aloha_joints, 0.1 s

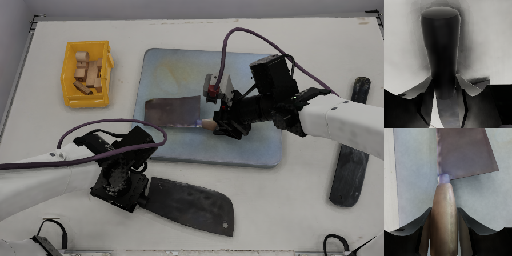R joints 27 102 57 -4 -37 -34, 325 -39 78, 16 77 -61, 98 -19 2, 35. L joints -39 87 40 -44 -7 -104, 160 162 17, 4 13 -99, 93 -37 -1, 31. Camera 1 8 736, 43 3 -90, 1 -100 -3
[-0.677, 1.521, 0.696, -0.769, -0.122, -1.811, 0.34, 0.471, 1.788, 0.986, -0.071, -0.638, -0.591, 0.38]

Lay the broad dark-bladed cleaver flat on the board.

[-0.677, 1.521, 0.696, -0.769, -0.122, -1.811, 0.00, 0.471, 1.814, 0.958, -0.088, -0.593, -0.606, 0.00]
